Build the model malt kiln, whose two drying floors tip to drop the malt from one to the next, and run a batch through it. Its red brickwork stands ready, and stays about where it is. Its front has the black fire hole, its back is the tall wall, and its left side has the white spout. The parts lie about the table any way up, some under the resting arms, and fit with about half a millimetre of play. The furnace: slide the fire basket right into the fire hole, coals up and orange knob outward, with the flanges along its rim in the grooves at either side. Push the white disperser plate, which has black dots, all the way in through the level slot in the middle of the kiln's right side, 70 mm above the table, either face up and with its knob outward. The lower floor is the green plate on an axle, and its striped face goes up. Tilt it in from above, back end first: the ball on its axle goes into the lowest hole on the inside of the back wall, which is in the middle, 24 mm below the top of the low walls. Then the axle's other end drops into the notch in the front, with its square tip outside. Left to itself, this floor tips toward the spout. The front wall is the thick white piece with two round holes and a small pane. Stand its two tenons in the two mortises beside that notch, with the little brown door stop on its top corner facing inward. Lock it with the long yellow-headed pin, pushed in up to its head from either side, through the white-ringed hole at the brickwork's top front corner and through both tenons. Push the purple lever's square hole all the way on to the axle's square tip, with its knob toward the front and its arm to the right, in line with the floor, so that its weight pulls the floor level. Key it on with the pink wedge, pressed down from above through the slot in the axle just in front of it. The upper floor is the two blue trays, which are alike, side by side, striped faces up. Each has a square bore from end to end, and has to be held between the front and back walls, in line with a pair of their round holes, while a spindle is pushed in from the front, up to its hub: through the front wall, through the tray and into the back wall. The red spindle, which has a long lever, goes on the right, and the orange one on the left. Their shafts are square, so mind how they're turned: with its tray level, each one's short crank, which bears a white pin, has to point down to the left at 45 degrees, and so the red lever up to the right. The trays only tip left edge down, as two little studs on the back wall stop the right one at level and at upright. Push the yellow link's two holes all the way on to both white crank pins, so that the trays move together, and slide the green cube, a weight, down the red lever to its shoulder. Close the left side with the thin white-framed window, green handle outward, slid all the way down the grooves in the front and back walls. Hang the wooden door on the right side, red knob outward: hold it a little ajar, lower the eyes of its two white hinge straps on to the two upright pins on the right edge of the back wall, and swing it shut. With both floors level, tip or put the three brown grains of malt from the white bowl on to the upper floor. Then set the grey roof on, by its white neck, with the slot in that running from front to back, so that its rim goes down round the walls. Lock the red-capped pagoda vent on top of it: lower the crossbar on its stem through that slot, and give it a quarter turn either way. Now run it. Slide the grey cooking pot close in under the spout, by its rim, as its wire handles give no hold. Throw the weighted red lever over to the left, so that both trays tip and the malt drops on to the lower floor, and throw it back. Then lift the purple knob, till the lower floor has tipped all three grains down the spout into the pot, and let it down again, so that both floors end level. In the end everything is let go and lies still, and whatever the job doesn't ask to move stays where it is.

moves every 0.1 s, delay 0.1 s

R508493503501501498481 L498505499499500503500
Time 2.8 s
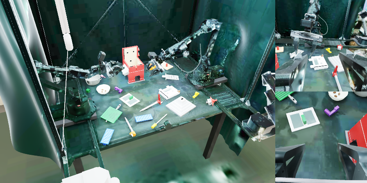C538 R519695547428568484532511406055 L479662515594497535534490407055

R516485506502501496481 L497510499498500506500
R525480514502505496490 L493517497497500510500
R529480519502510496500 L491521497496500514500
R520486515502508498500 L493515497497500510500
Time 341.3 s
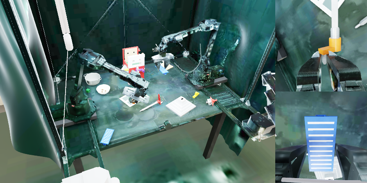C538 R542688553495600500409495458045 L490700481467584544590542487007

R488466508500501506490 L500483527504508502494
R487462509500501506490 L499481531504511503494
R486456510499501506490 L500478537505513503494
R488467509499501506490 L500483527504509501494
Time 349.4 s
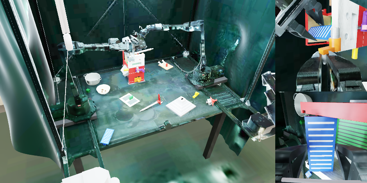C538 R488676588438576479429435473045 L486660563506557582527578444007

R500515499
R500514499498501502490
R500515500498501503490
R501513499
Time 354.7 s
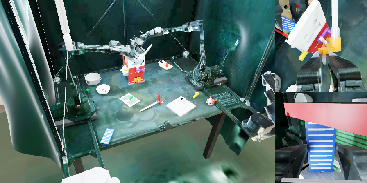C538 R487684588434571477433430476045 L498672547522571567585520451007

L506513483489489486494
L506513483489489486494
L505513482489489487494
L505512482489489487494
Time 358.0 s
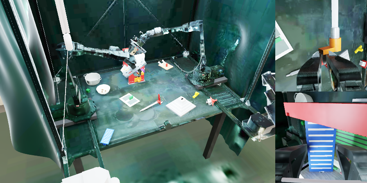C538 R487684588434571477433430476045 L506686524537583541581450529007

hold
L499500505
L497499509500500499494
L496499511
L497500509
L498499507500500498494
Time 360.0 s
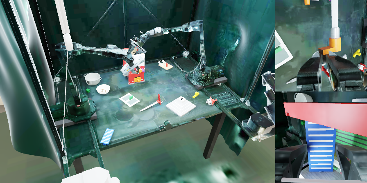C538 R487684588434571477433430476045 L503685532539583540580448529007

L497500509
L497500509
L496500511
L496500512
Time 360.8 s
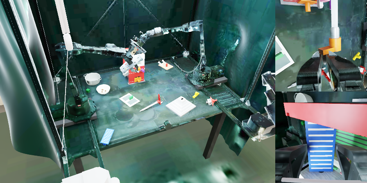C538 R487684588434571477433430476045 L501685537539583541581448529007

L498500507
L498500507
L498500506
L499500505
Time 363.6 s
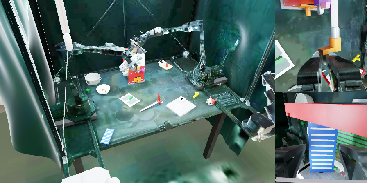C538 R486684588434571477433430475054 L500685540539583540580448529007

L496500510
L494501513
L500500500500500500494
L500500500
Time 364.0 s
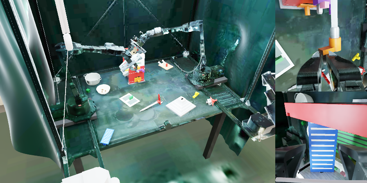C538 R486684588434571477433430475054 L500685541540583539580448529007

hold
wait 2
L498501503
L497501505501501500494
L496501507
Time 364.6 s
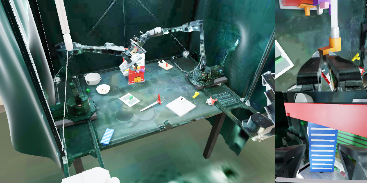C538 R486684588434571477433430475054 L500685541540583539580447529007

L495502509
L495502509
L494502510
L495502510
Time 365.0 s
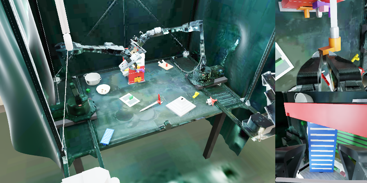C538 R486684588434571477433430475054 L499685543541582539580447528007

L495502509
L496502508
L497502508
L497502507
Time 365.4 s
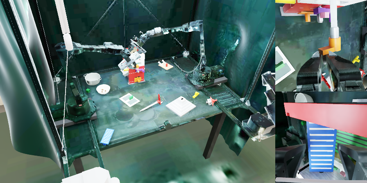C538 R486684588434571477433430475054 L498685546540582540580447528007

L497500508500499500494
L497501508
L497501508
L497501508
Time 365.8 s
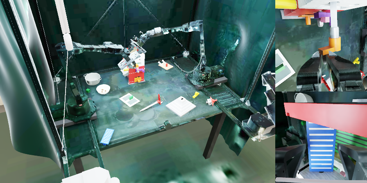C538 R486684588434571477433430475054 L497685548540582540580447528007

L497501508
L497501508
L497501508
L497501508500499500494
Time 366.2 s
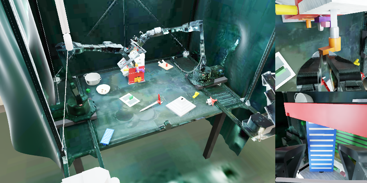C538 R486684588434571477433430475054 L496685550540583540580447528007

L497501508
L497501508
L496501509
L497501507
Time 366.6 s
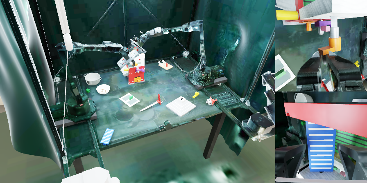C538 R486684588434571477433430475054 L495685553539583540580448529007

L497501507
L497501508
L497501508
L497501506
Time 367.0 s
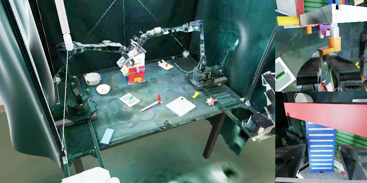C538 R486684588434571477433430475054 L494685555539582540580447529007

L498501505
L498501505
L498501505
L498501505
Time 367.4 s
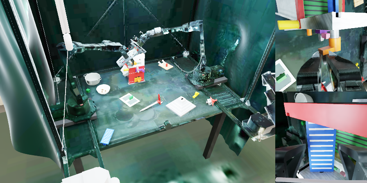C538 R486684588434571477433430475054 L494685556540583540580447529007

L497501506
L500500500
hold
hold
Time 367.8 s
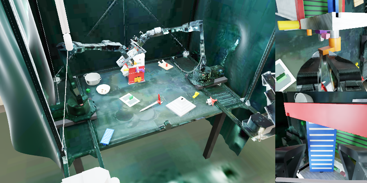C538 R486684588434571477433430475054 L494685556540583540580447529007

hold
hold
L501501499
L502502497
L501502497
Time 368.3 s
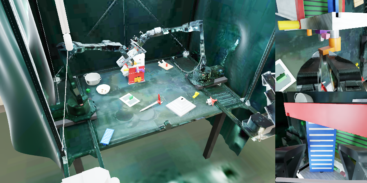C538 R486684588434571477433430475054 L494685556539583540580447529007

L501502497
L500502499
L499502501
L499502501
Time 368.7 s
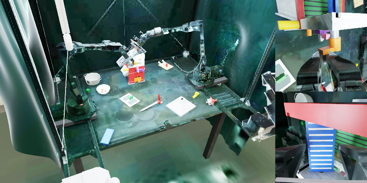C538 R486684588434571477433430475054 L494685556539582541580447529007

L499502502
L498502504
L500500500
L500500500
hold
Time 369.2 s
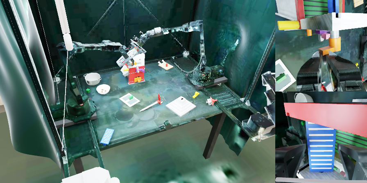C538 R486684588434571477433430475054 L494685556540582540580447529007

hold
L500501499501501500494
L500503497502502501494
L500503497
L500502497
L499502499
L499501500
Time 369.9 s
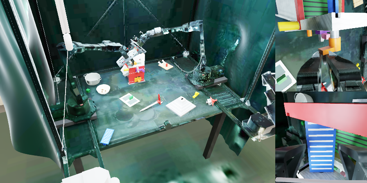C538 R486684588434571477433430475054 L494686557539582541581448528007

L498501502
L498502502
L497501503
L497502505
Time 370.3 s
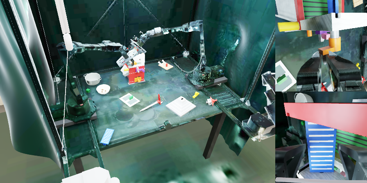C538 R486684588434571477433430475054 L494685557540582541581447527007

L496501506
L496501507499500500494
L495501509
L500500500500500500494
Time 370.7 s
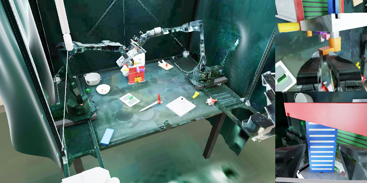C538 R486684588434571477433430475054 L494685557541582540581447526007

L500500500
hold
hold
hold
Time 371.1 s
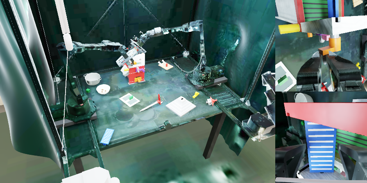C538 R486684588434571477433430475054 L494685557540582541581447526007

L502501498498500499494
L503501496496500499494
L502501497496500500494
L502501498
L500502500
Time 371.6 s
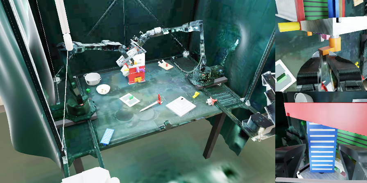C538 R486684588434571477433430475054 L494685557541583539580447528007

L500502501
L500502503
L500502503
L500500500500500500494
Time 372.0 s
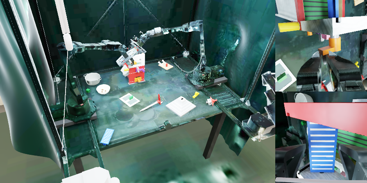C538 R486684588434571477433430475054 L494685557541583538580448528007

L500500500
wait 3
R506494502
R511489504
R520477504500499500500
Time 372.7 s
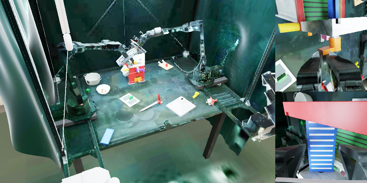C538 R488684587435572476433430475054 L494685557541583538580448528007

R527466507
R533456500501497500500
R537451491502494500500
R541451483502492500500
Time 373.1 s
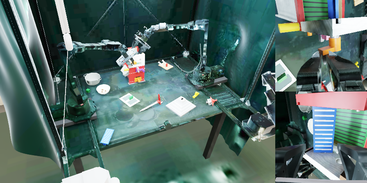C538 R498670586436572474434431472054 L494685557541583538580448528007

R545456481502491499500
R543468482502492499500
R540480483502492499500
R538487483502492499500
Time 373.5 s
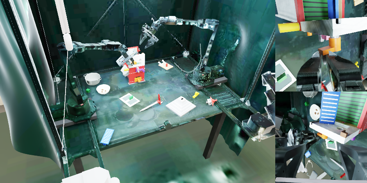C538 R513657579439573469436432464054 L494685557541583538580448528007

R525493488502495499500
R525498488502495499500
R530502485502493498500
R536502480502491498500
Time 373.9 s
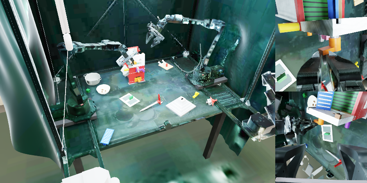C538 R523655575442574467438433459054 L494685557541583538580447528007

R525502484501493499500
R525503485502493499500
R530504483502493498500
R536504479502492498500
